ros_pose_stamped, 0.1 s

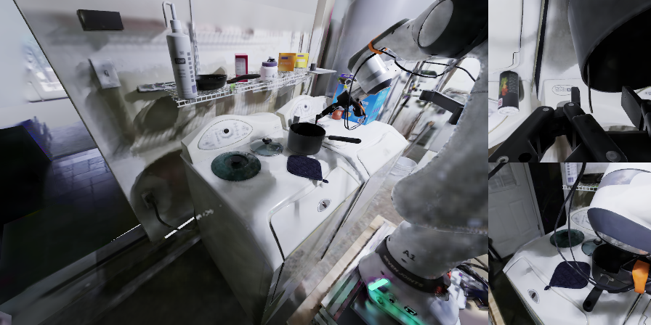R 560 -386 164, 61 29 -73, -26 95 16, 47. Camera 79 477 499, 65 -49 -58, -59 -81 1
pose: {position: {x: 0.5595, y: -0.3860, z: 0.1641}, orientation: {x: -0.096, y: 0.926, z: 0.121, w: 0.344}}
gripper: {position: 0.0466}

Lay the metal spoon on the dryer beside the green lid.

pose: {position: {x: 0.5760, y: -0.3846, z: 0.1442}, orientation: {x: -0.096, y: 0.923, z: 0.132, w: 0.349}}
gripper: {position: 0.0461}
